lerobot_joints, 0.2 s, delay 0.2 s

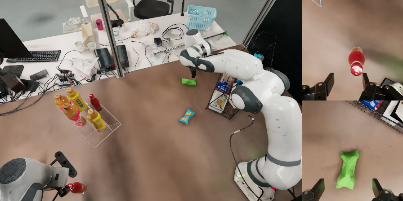R joints 15 44 -12 -74 -4 113 111, 725 -484 142, -4 -19 -98, -97 26 -1, 86. L joints -16 -51 -13 -170 -9 119 42, 243 412 217, 0 5 -100, -87 -49 -2, 56. Camera 52 55 1047, 50 -17 -85, -31 -95 0
{"right_j1.pos": 15.1, "right_j2.pos": 43.9, "right_j3.pos": -11.8, "right_j4.pos": -73.9, "right_j5.pos": -3.8, "right_j6.pos": 113.0, "right_j7.pos": 111.4, "right_grip.pos": 99, "left_j1.pos": -16.2, "left_j2.pos": -50.9, "left_j3.pos": -13.0, "left_j4.pos": -169.8, "left_j5.pos": -8.5, "left_j6.pos": 118.7, "left_j7.pos": 41.6, "left_grip.pos": 64}

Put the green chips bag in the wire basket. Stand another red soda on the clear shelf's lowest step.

{"right_j1.pos": 14.8, "right_j2.pos": 47.6, "right_j3.pos": -11.4, "right_j4.pos": -70.7, "right_j5.pos": -2.8, "right_j6.pos": 112.8, "right_j7.pos": 112.4, "right_grip.pos": 98, "left_j1.pos": -17.9, "left_j2.pos": -53.2, "left_j3.pos": -11.9, "left_j4.pos": -171.7, "left_j5.pos": -10.7, "left_j6.pos": 119.2, "left_j7.pos": 42.3, "left_grip.pos": 64}
